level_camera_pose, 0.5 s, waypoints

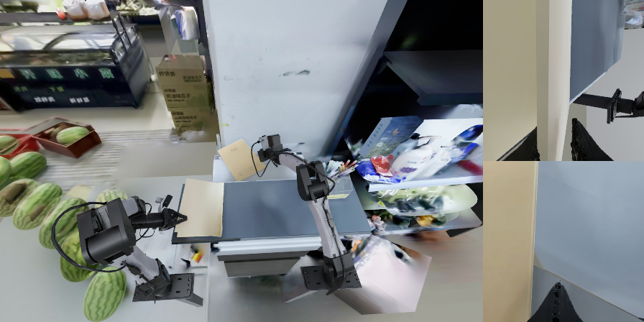R 116 883 766, -35 68 64, 88 0 48, 0. L -237 806 334, 85 47 24, 49 -87 -5, 18. Camera 885, 0 78 62, 100 0 0
R529721441465568564588500548000 L441701333585547524549413495018

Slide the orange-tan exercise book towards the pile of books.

R529727441467570563588500547000 L439708335585545527549413491013
